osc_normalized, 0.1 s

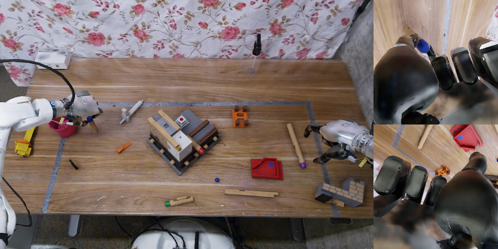R 468 -382 271, -3 26 -97, -99 -11 0, 70, tips -6 -132 242, -7 -217 242, 9 -150 145, 31 -152 139, 49 -153 126. L 638 362 120, 15 21 -97, 80 -60 -1, 17, tips -30 158 223, -30 186 222, -17 159 128, 3 163 122, 21 171 111. Camera 109 -12 1041, 49 1 -87, 2 -100 0

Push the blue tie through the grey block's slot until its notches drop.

[0.000, 0.000, 0.000, 0.000, 0.000, 0.000, -0.50, 0.000, 0.000, 0.000, 0.000, 0.000, 0.000, 0.000, 0.000, 0.000, 0.000, 0.000, 0.000, 0.000, 0.000, 0.000, -0.002, -0.001, -0.004, 0.000, 0.000, 0.000, 1.00, 0.000, 0.000, 0.000, 0.000, 0.000, 0.000, 0.000, 0.000, 0.000, 0.000, 0.000, 0.000, 0.000, 0.000, 0.000]
